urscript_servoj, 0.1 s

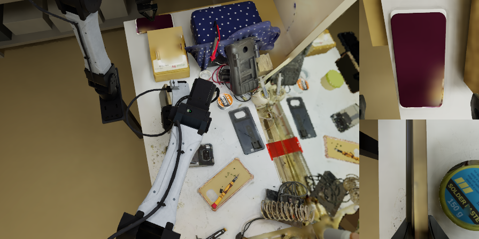R joints 58 132 115 -57 -28 -23, 201 165 91, -28 45 -85, 95 -1 -31, 15. L joints 56 105 80 -62 7 60, 210 589 91, 13 -2 -99, -6 -100 1, 97. Camera 185 -47 743, 6 27 -96, 98 -21 0
servoj([1.0147, 2.3061, 2.0137, -1.0025, -0.4891, -0.4035]) # right
rq_move(215) # right
servoj([0.9810, 1.8264, 1.4007, -1.0894, 0.1174, 1.0389]) # left
rq_move(3) # left

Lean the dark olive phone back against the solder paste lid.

servoj([1.0020, 2.3274, 2.0469, -1.0205, -0.4929, -0.4141]) # right
rq_move(255) # right
servoj([0.9546, 1.8582, 1.4013, -1.0798, 0.0801, 1.0032]) # left
rq_move(0) # left
